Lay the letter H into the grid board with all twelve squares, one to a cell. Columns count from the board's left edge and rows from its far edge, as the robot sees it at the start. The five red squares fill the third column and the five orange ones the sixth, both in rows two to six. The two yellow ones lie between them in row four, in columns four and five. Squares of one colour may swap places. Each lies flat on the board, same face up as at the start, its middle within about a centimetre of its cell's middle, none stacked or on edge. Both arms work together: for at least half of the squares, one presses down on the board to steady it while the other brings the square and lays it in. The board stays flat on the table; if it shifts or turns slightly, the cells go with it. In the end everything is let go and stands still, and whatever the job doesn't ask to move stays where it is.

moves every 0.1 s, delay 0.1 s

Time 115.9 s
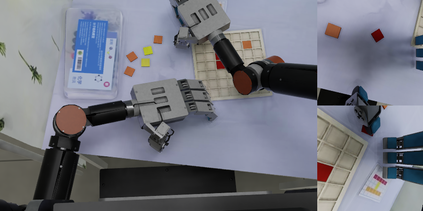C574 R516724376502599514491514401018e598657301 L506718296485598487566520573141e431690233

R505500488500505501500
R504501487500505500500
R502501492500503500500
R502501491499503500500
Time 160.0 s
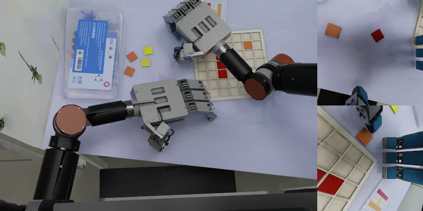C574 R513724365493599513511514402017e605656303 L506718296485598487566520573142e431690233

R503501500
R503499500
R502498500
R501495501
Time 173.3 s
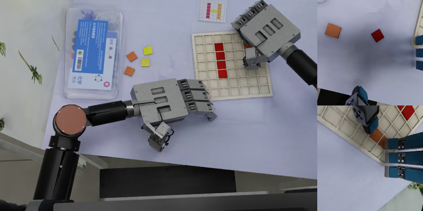C574 R566720359529595508505507400024e608616309 L506718296485598487566520573142e431690233

R502500511505493502500
R502500511506493502500
R501505507503496501500
R501508503
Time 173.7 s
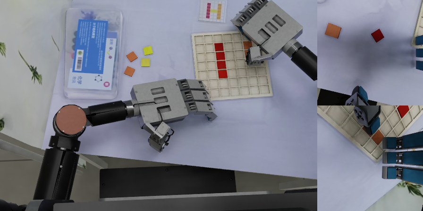C574 R566721363525595517513514402017e610620309 L506718296485598487566520573142e431690233

R502505501
R503502500
R503501500
R503500500
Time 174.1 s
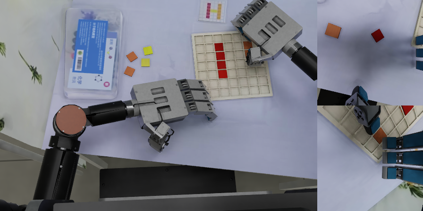C574 R567723364525595517514514402017e610621309 L506718296485598487566520573142e431690233

R502498500
R501496500
R497492498500500500527
R493490496500500500527
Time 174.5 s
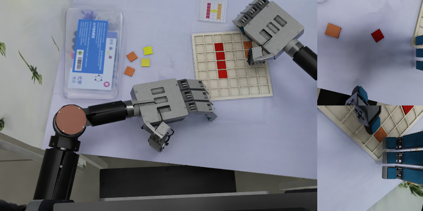C574 R567722363525595517514513402024e610620309 L506718296485598487566520573142e431690233

R492489495500500500511
R492489495
R493492497
R497490499500500500535
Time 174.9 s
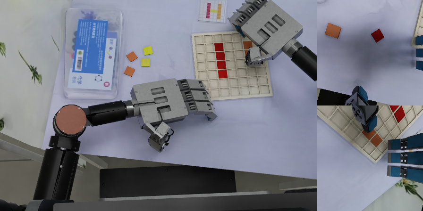C574 R564717361526595516513513402042e609615309 L506718296485598487566520573142e431690233

R500487500500500500535
R500486501501500500514
R500486500
R500490500
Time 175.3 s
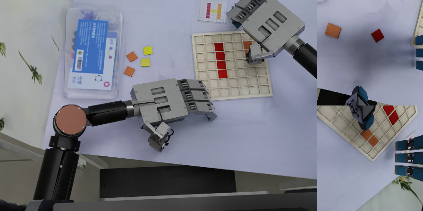C574 R564712361526595517514514402074e609611308 L506718296485598487566520573142e431690233

R500495501
hold
hold
hold
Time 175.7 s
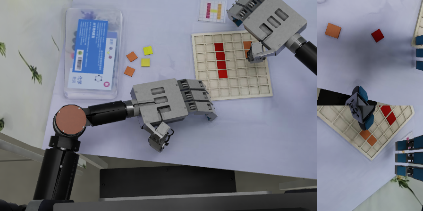C574 R564710361526595517514514402074e608609308 L506718296485598487566520573142e431690233

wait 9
R492501499499498501500e499501500
R470504496497493502500e495504501
R447505493495488503500e491507501
R435504491495485503500e489510501
R433502494496484502500e487512501
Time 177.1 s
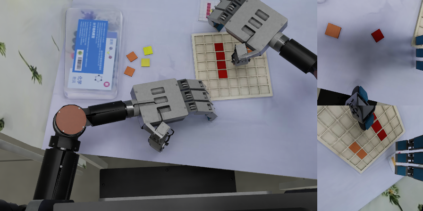C574 R547712358521597515526509404075e606611308 L506718296485598487566520573142e431690233

R439500500497487500500e486513501
R451498506498491498500e488512500
R464497511499495498500e489511500
R478498513500498498500e491509500
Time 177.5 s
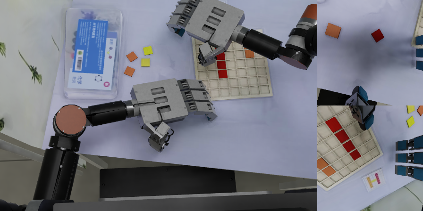C574 R522712359520597514543503410075e601616308 L506718296485598487566520573142e431690233

R488498509e495506500
R496499504e499502500
hold
hold
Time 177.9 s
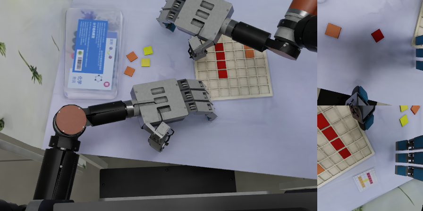C574 R519711361521597514544503410075e599618308 L506718296485598487566520573142e431690233

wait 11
R495501497500499499500e498501500
R481503491499496500500e493507499
R468505485498494501500e489514498
R465508484499494500500e487518498
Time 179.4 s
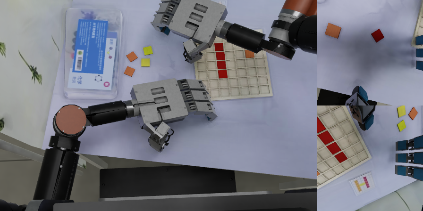C574 R514712358521597514548502412075e597621308 L506718296485598487566520573142e431690233

R467508486499495500500e487519497
R475507490498497500500e489516497
R486505495e493510498
R495502499e497503499
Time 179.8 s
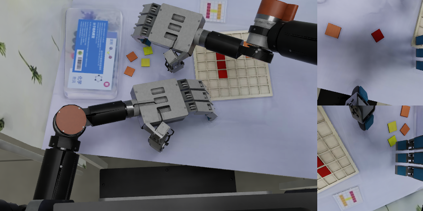C574 R502716353520597513553500415075e592627306 L506718296485598487566520573142e431690233

hold
hold
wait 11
R496504499
R492509498
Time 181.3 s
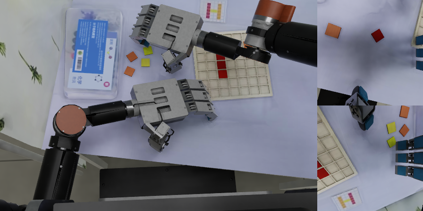C574 R501716353520597513553500415075e591629306 L506718296485598487566520573142e431690233

R494507498
R498506499
R500507500
R500504499
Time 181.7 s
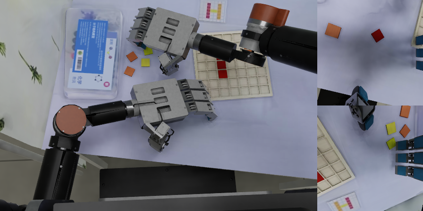C574 R499719352520597513553500415075e589631305 L506718296485598487566520573142e431690233

hold
R505501500
R510501499
R514501500
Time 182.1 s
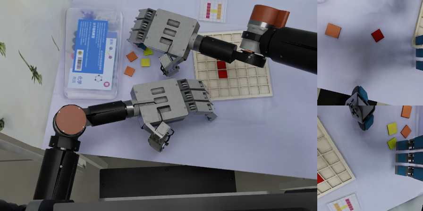C574 R501720352520597513553500415077e591632305 L506718296485598487566520573142e431690233

R515500500
R515500500e518500506
R512501500e516502505
R512501500
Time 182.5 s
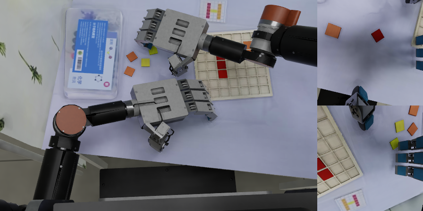C574 R506720352520597513553501415078e596631308 L506718296485598487566520573142e431690233

R514501500
R515501500
R515501500
R515501500
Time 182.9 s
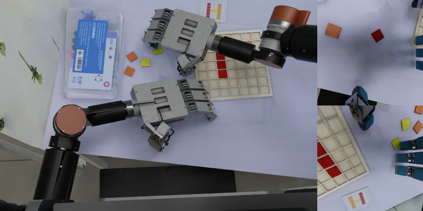C574 R512720352520597513553500415080e602630309 L506718296485598487566520573142e431690233

R515501500
R515501500
R515501500
R515501500
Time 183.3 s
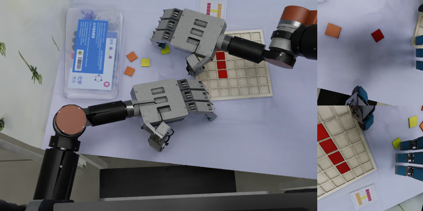C574 R517720352520597513553501415080e606628310 L506718296485598487566520573142e431690233

R515501499
R515501499
R515501500
R515501500
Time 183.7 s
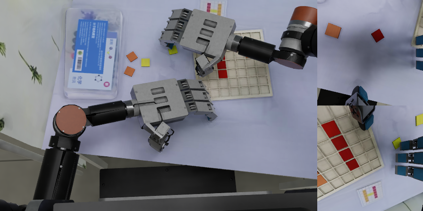C574 R523720351520597513553500415080e611627311 L506718296485598487566520573142e431690233

R515501500
R515501500
R509501500
R503500500
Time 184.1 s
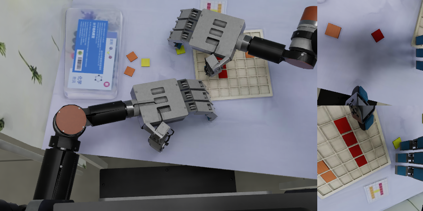C574 R529720352520597513553500415080e615626312 L506718296485598487566520573142e431690233

R501496500
R501493500
R496496504500502502460
R490500507501505504460
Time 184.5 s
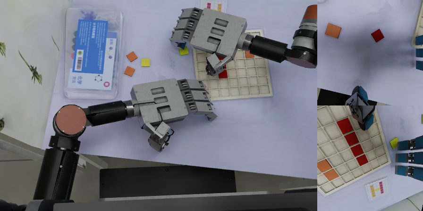C574 R529718352520597513553501415055e616625312 L506718296485598487566520573142e431690233

R489502507501506505487
R489502506500507505484
R492502504500505503500
R492502504499504504500
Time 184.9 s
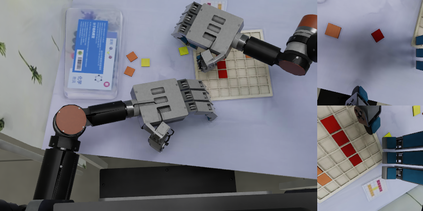C574 R525718355515598513544505411016e615631311 L506718296485598487566520573142e431690233

R490501507500506505500
R489502506501506505500
R489502506501506505500
R492502504500504503500
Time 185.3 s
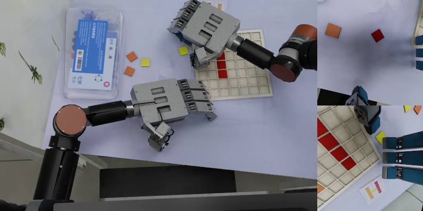C574 R520719358508599512536508407017e613636310 L506718296485598487566520573142e431690233

R492502503500504503500
R491501506500505504500
R491502505500504504500
R492501504500504503500
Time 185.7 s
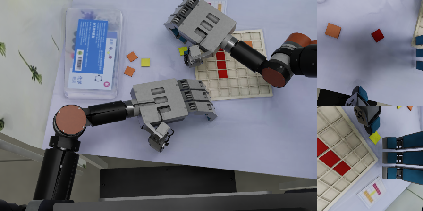C574 R517719360504599512529510405017e610641309 L506718296485598487566520573142e431690233

R493501503500504503500
R494501504500504503500
R496502503500503502500
R496501502500502501500
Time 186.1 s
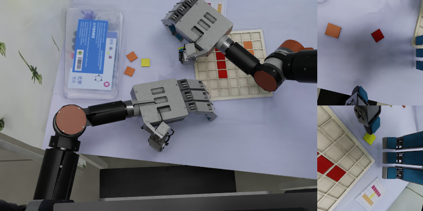C574 R514720362500599512523512403017e608645308 L506718296485598487566520573142e431690233

R495501502500502502500
R495501502500502502500
R496501502500502501500
R497500502501502502500
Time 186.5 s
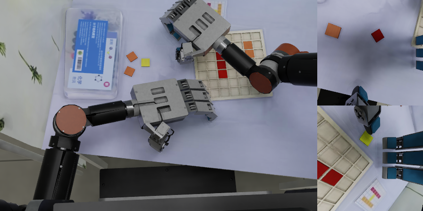C574 R512720363498599512519512403017e606647307 L506718296485598487566520573142e431690233

R497501502
R497501502500502501500
R497500501
R498501500500501501500
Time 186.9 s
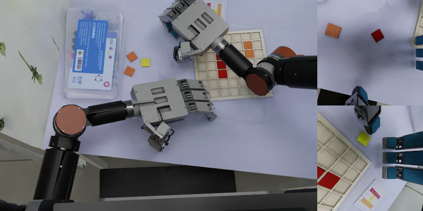C574 R510720364496599513516513402017e604649306 L506718296485598487566520573142e431690233

R498500501
R498500501500501501500
R498501501e501507498
R498501501500501501500
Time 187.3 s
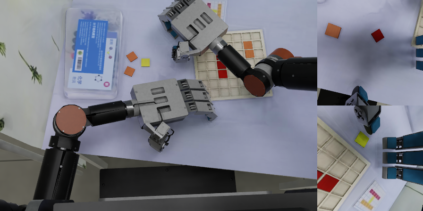C574 R509720364495599514515514402017e603651305 L506718296485598487566520573142e431690233

R498500502
R498501501500501501500
R498501501
R498500501500501501500
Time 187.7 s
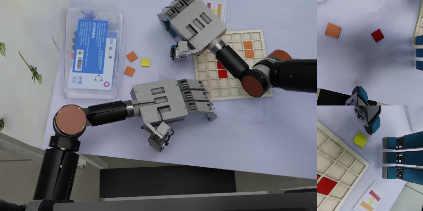C574 R509720365494599513513514402017e603652304 L506718296485598487566520573142e431690233

R498500501500502501500
R498501501
hold
hold
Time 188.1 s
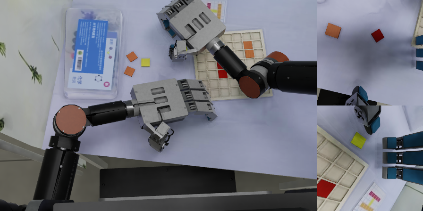C574 R508720366493599514511514402017e601654303 L506718296485598487566520573142e431690233

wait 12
R501506500
R501512500
R501509500
R500505500
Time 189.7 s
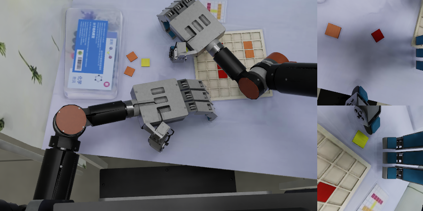C574 R508723366493599513511514402017e601655303 L506718296485598487566520573142e431690233

R500504500
R506502500
R511500500
R513500501
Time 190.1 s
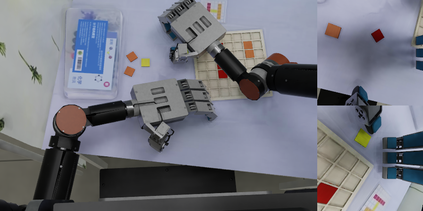C574 R510724365493599513511514402017e602656303 L506718296485598487566520573142e431690233

R513501501
R509500501
R505500501
R503499500
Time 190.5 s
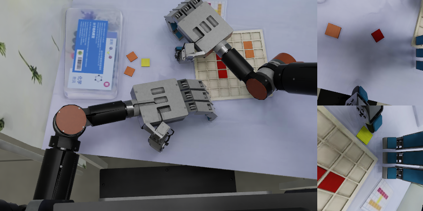C574 R514724366493599513511514402017e605655304 L506718296485598487566520573142e431690233

R502498500
R501496501
R501493501
R502492501
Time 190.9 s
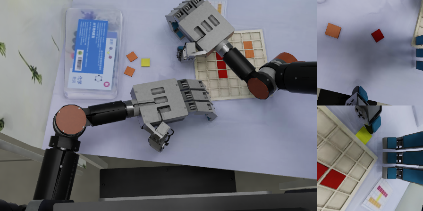C574 R514723366493599513511514402017e606654304 L506718296485598487566520573142e431690233

R503493501
R505493500
R506493500
R507495501
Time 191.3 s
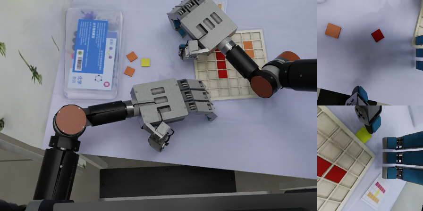C574 R516720366493599513511514402017e609651306 L506718296485598487566520573142e431690233

R507496501
R507497501
R507498501
R506499501
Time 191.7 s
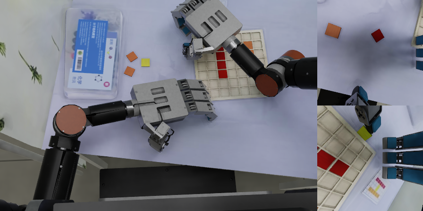C574 R519718366493599513511514402017e612650307 L506718296485598487566520573142e431690233

R506500501
R504500501
hold
R500499500
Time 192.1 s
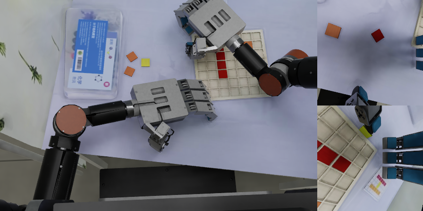C574 R520718366493599513511514402017e614649307 L506718296485598487566520573142e431690233

R500497500
R500496500
R500496500
R501498498498502499512
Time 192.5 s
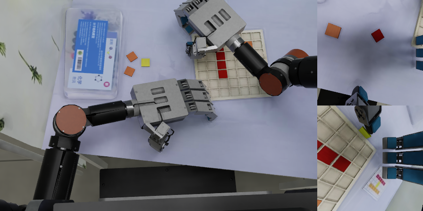C574 R520717366493599513511514402017e614649308 L506718296485598487566520573142e431690233

R501499496497503499512
R501500495498503499505
R501500495498503499500
R501500495497502499500
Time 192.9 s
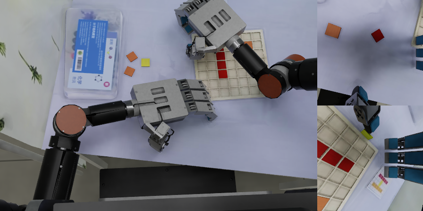C574 R521717365496599511507511401027e615648308 L506718296485598487566520573142e431690233

R501500497
R500500498499501500500
R501501498499502499500
R501500497498502499500
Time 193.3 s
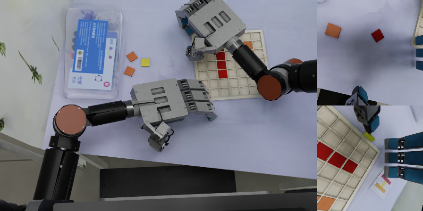C574 R522717363498600508505508400027e615648308 L506718296485598487566520573142e431690233

R500500497
R500500498499501500500
R500500498499502499500
R500500498
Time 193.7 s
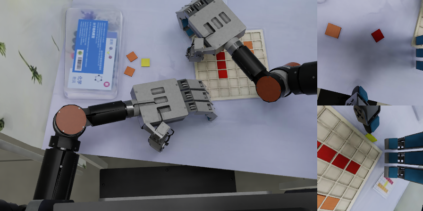C574 R522717362499600506502506400027e615648308 L506718296485598487566520573142e431690233

R500500497498501500500
R501500497
R500500498499501500500
R500500499
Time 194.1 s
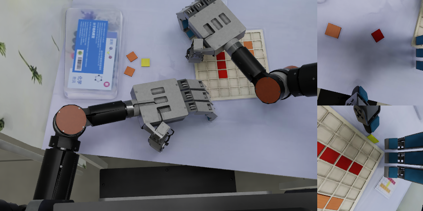C574 R522717361499600504501504400027e616648308 L506718296485598487566520573142e431690233

R500498499
R500497499
R500498500
hold
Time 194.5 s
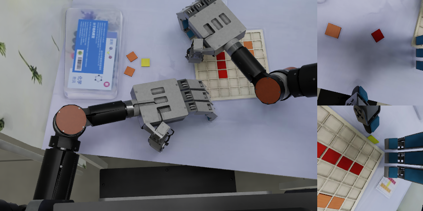C574 R522717361499600504501504400027e615648308 L506718296485598487566520573142e431690233

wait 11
R500505500500501499500
R500510501
R499510500
R500509499
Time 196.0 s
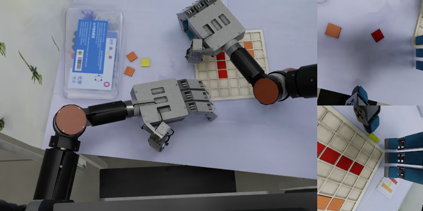C574 R522719361500600504499504400027e615649308 L506718296485598487566520573142e431690233

R500509499
R500506499
R499502499500500500493
R499501500500500500493
